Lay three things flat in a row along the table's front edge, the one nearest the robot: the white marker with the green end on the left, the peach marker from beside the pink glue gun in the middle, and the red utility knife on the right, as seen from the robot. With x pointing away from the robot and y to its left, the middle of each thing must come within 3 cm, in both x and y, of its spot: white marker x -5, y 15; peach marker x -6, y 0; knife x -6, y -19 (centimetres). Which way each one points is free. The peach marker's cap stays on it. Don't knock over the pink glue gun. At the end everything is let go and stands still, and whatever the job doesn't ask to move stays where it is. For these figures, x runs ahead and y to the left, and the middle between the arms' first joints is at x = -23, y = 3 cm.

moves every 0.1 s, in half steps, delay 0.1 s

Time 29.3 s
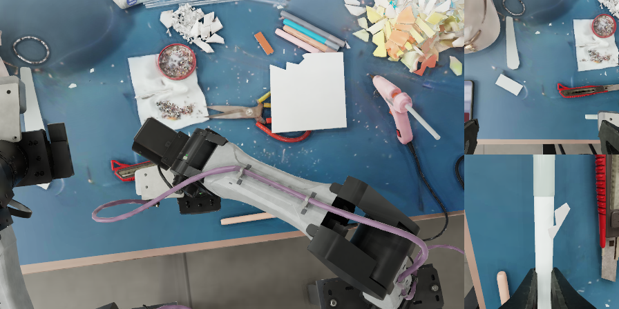C577 R482752281489599497486502599009 L432692294495589546599499512090

R477546452
R486556474502506502492
R493560493504508501492
R498564502502508498492
R499558504502506498492
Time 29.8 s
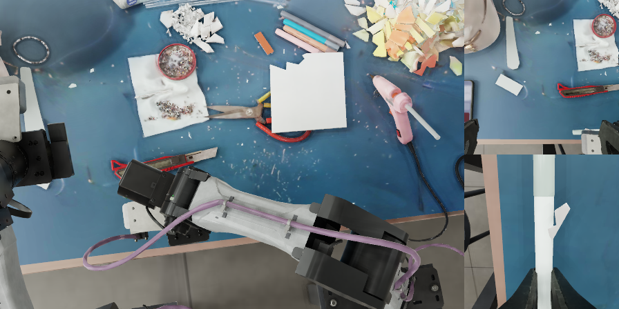C577 R479759273488599497484501599009 L432692294495589546599499512090

R501548504502506498492
R504536503
R504528503
R506524501501506496492
R508524499499504496492
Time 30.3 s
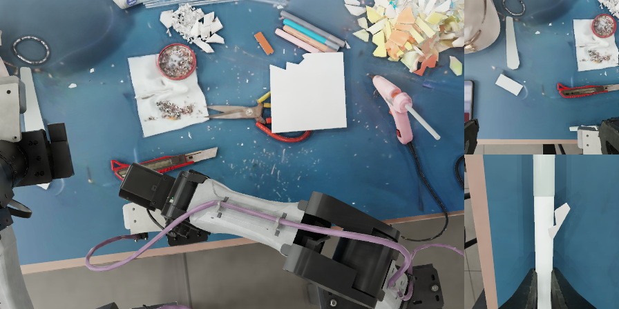C577 R478762274486599498484500599009 L432692294495589546599499512090

R508524499499504496492
R508524499499504496492
R510520500499504496492
R508512499
R502504502
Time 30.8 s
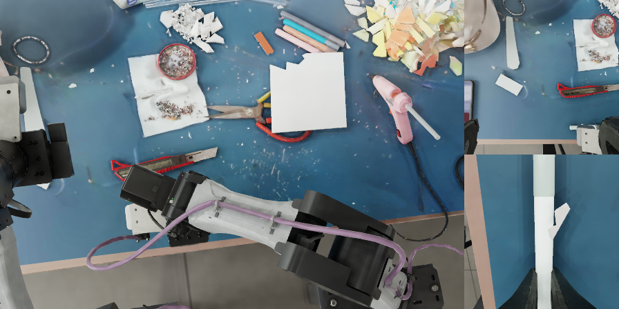C577 R479765273488599497486501599009 L432692294495589546599499512090

hold
hold
hold
hold
R500498502500500500524
R500498500500500500524
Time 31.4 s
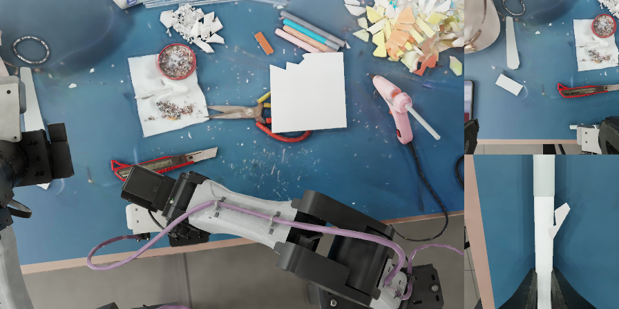C577 R479765273488599498486501599013 L432692294495589546599499512090

R500486502500500500519
R500474500
R499444506
R492412511
R478398537502498502520
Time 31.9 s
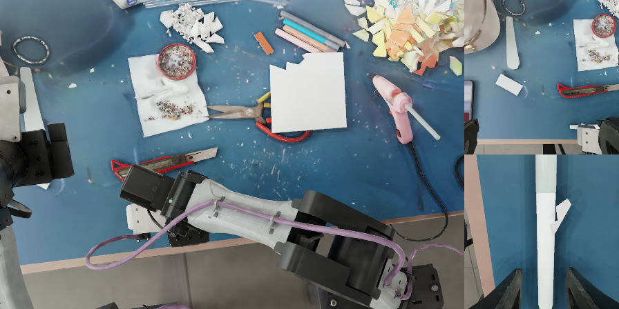C577 R479762273490599497486502599031 L432692294495589546599499512090

R471398558503494505520
R466424590502490502512
R467460606498486498500
R470498601495484491500
R477514585494482489500
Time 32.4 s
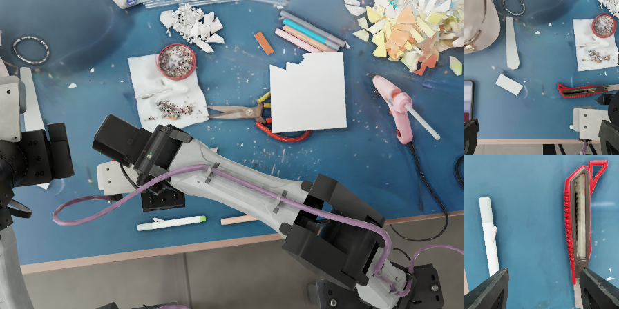C577 R468749293485599501486497599052 L432692294495589546599499512090

R484520552493482493500
R487522532495484495500
R497522508494486497500
R498518500494490499500
R499508496496492501500
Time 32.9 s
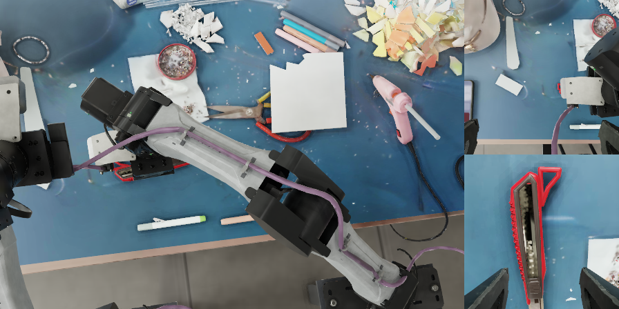C577 R464755301489599499480499598052 L432692294495589546599499512090

R499500496496494501500
R501500496496496501500
R501500496496496501500
R501500496496496501500
R501500496496496501500
hold
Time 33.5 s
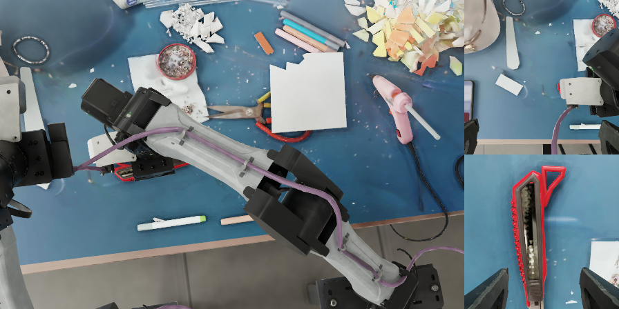C577 R464755301489599498478500598052 L432692294495589546599499512090

hold
hold
hold
hold
hold
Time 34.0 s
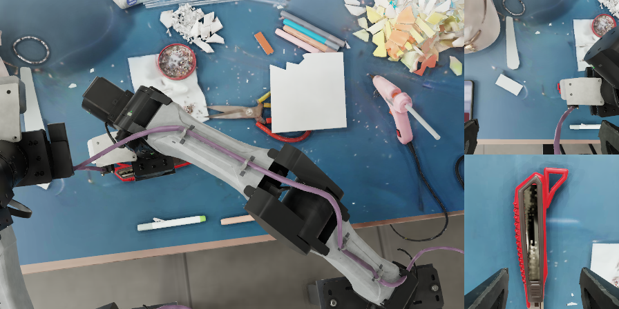C577 R464755301488599497477501597052 L432692294495589546599499512090

hold
R498508490
R495518479500502500500
R497518477
R497524483
R488522488
R485524490
R487526490
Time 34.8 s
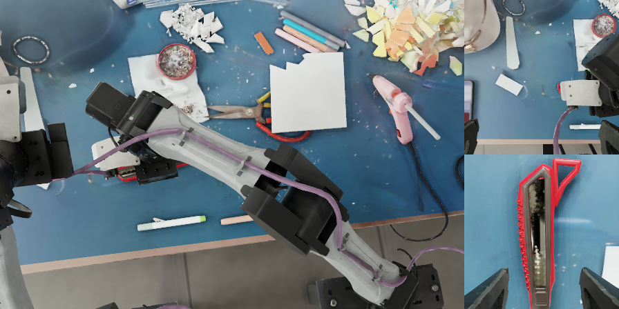C577 R465759300489599496478501597052 L432692294495589546599499512090

R490530488
R490528488
R492526489
R490526488
R492520489
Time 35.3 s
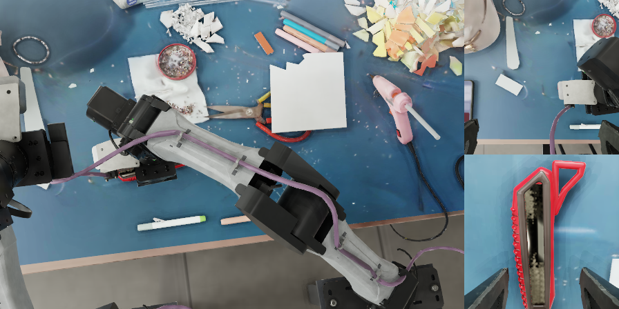C577 R464763300489599496478501598052 L432692294495589546599499512090

R494516487
R494510487
R496508487
R494506487
R494506487
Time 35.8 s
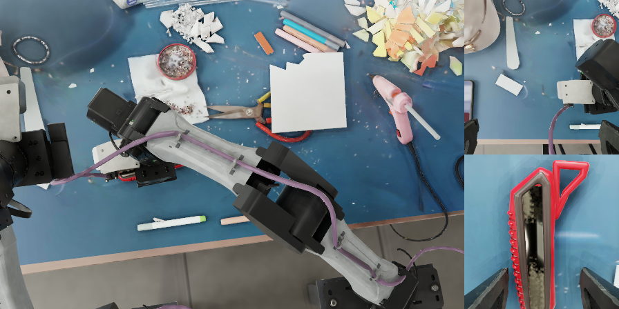C577 R464764300488599496478501598052 L432692294495589546599499512090

R496504489
R497502495
hold
hold
hold
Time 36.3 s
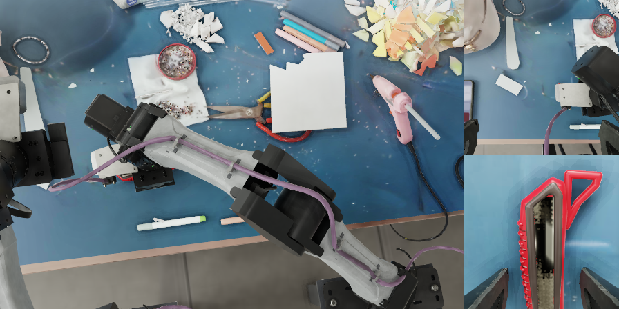C577 R463765298488599496478501598052 L432692294495589546599499512090

hold
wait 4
R502498502500500500460
R502500502500500500460
R502500500500500500466
R500500500500500500474
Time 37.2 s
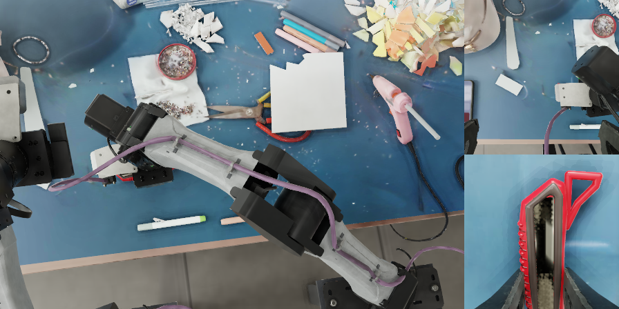C577 R463765298488599496478501598027 L432692294495589546599499512090

R500500500500500500474
R500500500500500500474
R500472500
R500446500
R498418502
R493394505
R493408505
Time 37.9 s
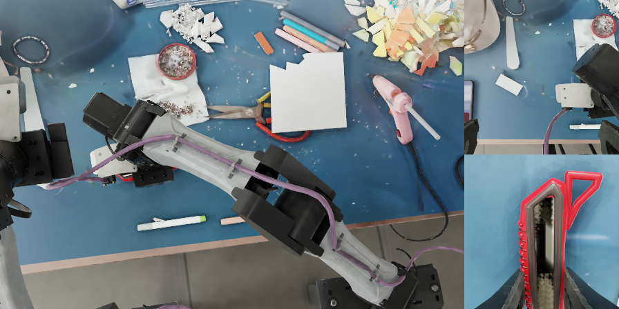C577 R463760298490599495478502598027 L432692294495589546599499512090

R498430500
R505450497
R500454500
R495454503505500507490
R493454505505500507490
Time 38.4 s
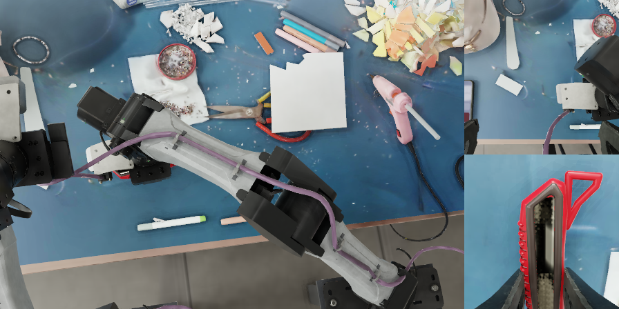C577 R464757298492599494478504598027 L432692294495589546599499512090

R491456505505500507490
R491466507505500507490
R495482503
R500500502
R502510500
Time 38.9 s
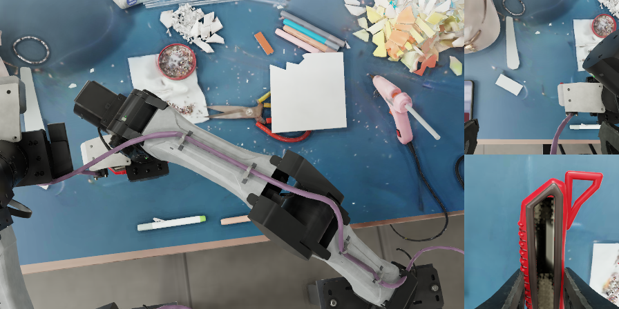C577 R463750298487599497478500598027 L432692294495589546599499512090

R500510500
R500510498
R502510498
R502510500
R502510498
R502510498
R503510496
R504510499
R515508496
R527508494
R557506487
R577488488
R605468490506500511490
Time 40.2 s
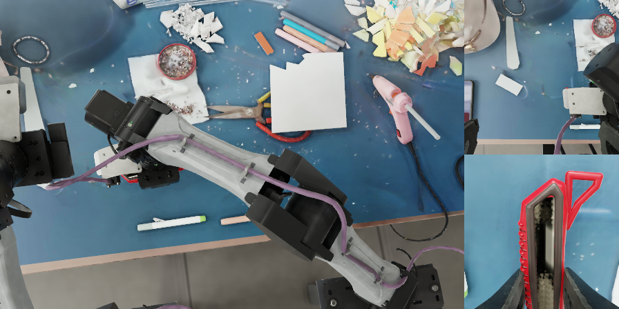C577 R473756294495600493479506598027 L432692294495589546599499512090

R621460492510500516490
R631466490510500516490
R634478486508498513490
R634486484508496513490
R636490483506494511490
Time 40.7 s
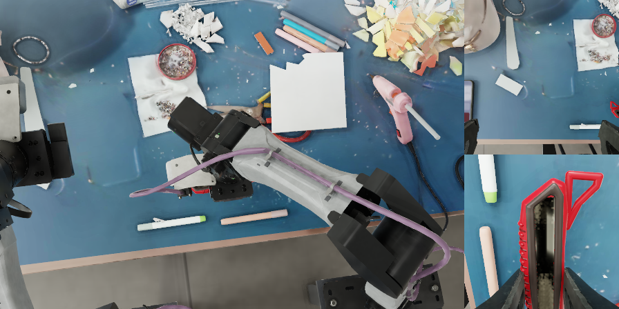C577 R504752289493600494484504599027 L432692294495589546599499512090

R641490479506492511490
R641490477504490511490
R638494473505490509490
R632496472503488509490
R616512470499486506490
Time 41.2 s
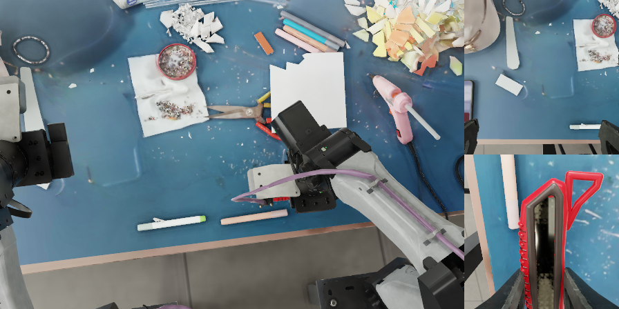C577 R536751285489599499488500599027 L432692294495589546599499512090

R602526467497484504490
R565544470495482503490
R538552478497482506490
R511550494503482507490
R497546504505486507490
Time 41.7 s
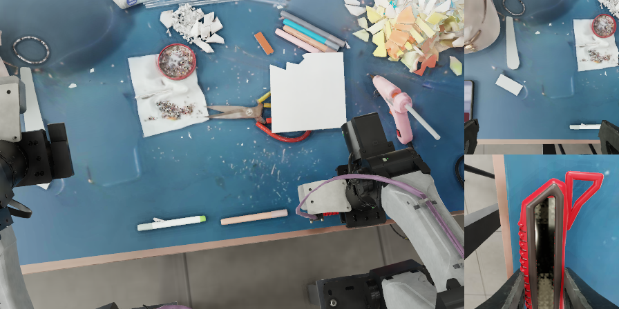C577 R551759279490599495485503599027 L432692294495589546599499512090

R493538509505490507490
R492530511503494507490
R493518509503496507490
R493510505503498507490
R494504501501498506490
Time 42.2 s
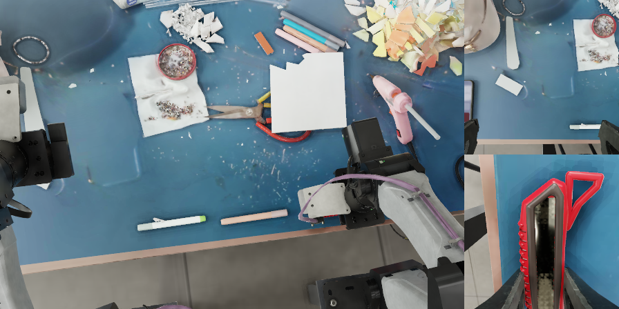C577 R551764281490599497482501598027 L432692294495589546599499512090

R494504497
R494502497
R495502495
R495502495
R497502495
